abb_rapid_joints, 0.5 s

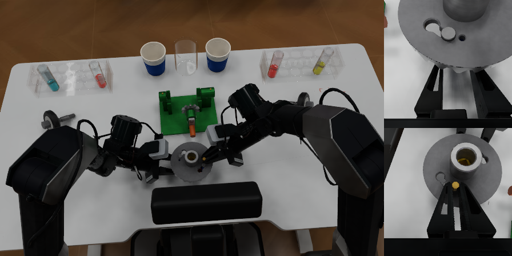R joints 31 117 -72 22 47 -63, 271 -33 86, -18 76 -62, 97 22 -1, 8. L joints -27 122 -44 -25 -52 48, 279 47 25, -4 -86 -50, -100 5 0, 28. Camera -31 16 819, 47 -2 -88, -7 -100 -1
T_ROB_R: MoveAbsJ [30.9,116.5,-71.7,21.9,47.1,-62.6], vmax, fine, tool0;
T_ROB_R: g_MoveTo 7.6;
T_ROB_L: MoveAbsJ [-26.9,121.5,-44.2,-25.1,-52.1,48.4], vmax, fine, tool0;
T_ROB_L: g_MoveTo 28.4;

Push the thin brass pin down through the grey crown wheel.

T_ROB_R: MoveAbsJ [30.8,117.2,-70.5,20.2,47.1,-62.7], vmax, fine, tool0;
T_ROB_R: g_MoveTo 0.0;
T_ROB_L: g_MoveTo 0.0;
